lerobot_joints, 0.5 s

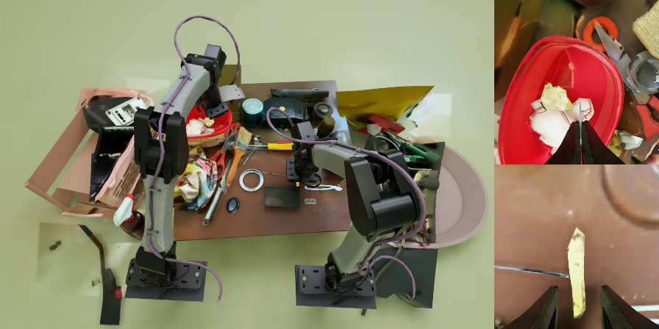R joints 17 100 52 -31 3 16, 312 -146 25, 20 1 -98, 0 -100 -1, 29. L joints -12 130 119 -66 0 49, 483 130 120, 21 -4 -98, -85 -50 -17, 1. Camera -107 9 850, 48 1 -87, 4 -100 0
{"right_j1.pos": 16.8, "right_j2.pos": 99.7, "right_j3.pos": 52.2, "right_j4.pos": -30.9, "right_j5.pos": 2.9, "right_j6.pos": 16.2, "right_grip.pos": 32, "left_j1.pos": -11.7, "left_j2.pos": 129.9, "left_j3.pos": 118.5, "left_j4.pos": -66.2, "left_j5.pos": -0.4, "left_j6.pos": 48.6, "left_grip.pos": 1}

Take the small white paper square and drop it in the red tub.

{"right_j1.pos": 17.2, "right_j2.pos": 101.0, "right_j3.pos": 49.7, "right_j4.pos": -27.1, "right_j5.pos": 2.9, "right_j6.pos": 15.5, "right_grip.pos": 33, "left_j1.pos": -11.7, "left_j2.pos": 133.2, "left_j3.pos": 113.8, "left_j4.pos": -58.3, "left_j5.pos": -0.5, "left_j6.pos": 48.1, "left_grip.pos": 0}
